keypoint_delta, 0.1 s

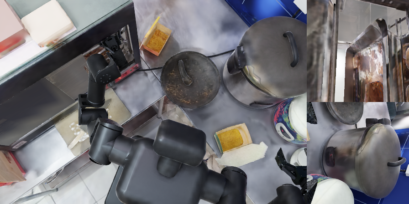R 566 1012 62, 4 57 82, 100 -3 -2, 95. L -240 1000 622, -39 38 84, -89 7 -45, 74. Camera 1428, 0 97 24, 100 0 0

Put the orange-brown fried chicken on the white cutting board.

L509487487505474513486478502
